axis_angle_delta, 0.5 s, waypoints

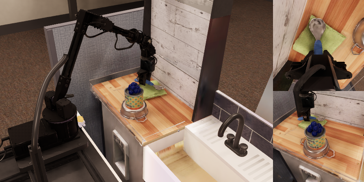R 363 119 42, -1 0 -100, -90 -44 1, 22. Camera -156 -729 630, 42 73 -54, 87 -50 0

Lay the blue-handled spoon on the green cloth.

position: 0.2 -0.1 -1.4; rotation: -0.09 -0.37 -0.93 1.5; gripper: 0.0
